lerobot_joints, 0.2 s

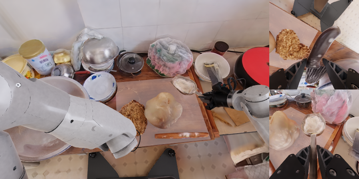R joints -120 -20 113 -103 41 35 40, 405 -370 105, 52 39 -76, 60 -80 -1, 14. L joints 135 87 -132 -132 -40 38 -34, 284 74 115, 31 19 -93, -49 87 2, 47. Camera 95 -7 781, 50 -5 -87, -10 -100 0
{"right_j1.pos": -120.2, "right_j2.pos": -19.9, "right_j3.pos": 113.3, "right_j4.pos": -102.6, "right_j5.pos": 41.3, "right_j6.pos": 34.8, "right_j7.pos": 40.1, "right_grip.pos": 17, "left_j1.pos": 135.3, "left_j2.pos": 87.3, "left_j3.pos": -132.3, "left_j4.pos": -132.2, "left_j5.pos": -39.5, "left_j6.pos": 37.9, "left_j7.pos": -33.6, "left_grip.pos": 57}

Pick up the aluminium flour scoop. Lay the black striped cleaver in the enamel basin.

{"right_j1.pos": -115.7, "right_j2.pos": -15.7, "right_j3.pos": 110.6, "right_j4.pos": -105.5, "right_j5.pos": 44.8, "right_j6.pos": 37.1, "right_j7.pos": 39.8, "right_grip.pos": 0, "left_j1.pos": 127.8, "left_j2.pos": 80.0, "left_j3.pos": -132.4, "left_j4.pos": -131.5, "left_j5.pos": -42.2, "left_j6.pos": 35.3, "left_j7.pos": -37.9, "left_grip.pos": 4}
